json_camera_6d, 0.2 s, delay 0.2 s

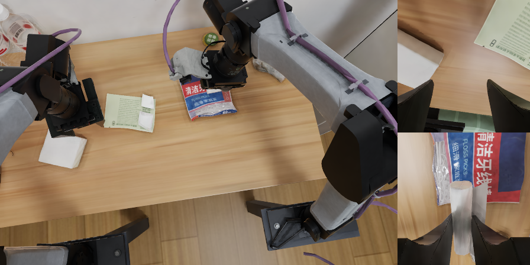R 60 -115 649, -32 28 90, -20 -95 23, 21. L -270 -15 644, -8 9 99, 94 -32 11, 67. Camera 707, 0 -21 -98
{"right": {"position": [0.060, -0.115, 0.649], "rotation": [-0.926, 0.106, -0.362, -0.199, -0.953, 0.229], "gripper": 0.021}, "left": {"position": [-0.270, -0.015, 0.644], "rotation": [-0.329, -0.943, 0.055, 0.940, -0.323, 0.107], "gripper": 0.067}}

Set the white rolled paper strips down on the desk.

{"right": {"position": [0.178, -0.066, 0.663], "rotation": [-0.856, -0.456, -0.243, 0.415, -0.887, 0.205], "gripper": 0.000}, "left": {"position": [-0.242, -0.035, 0.649], "rotation": [0.057, -0.997, 0.057, 0.998, 0.057, -0.005], "gripper": 0.066}}
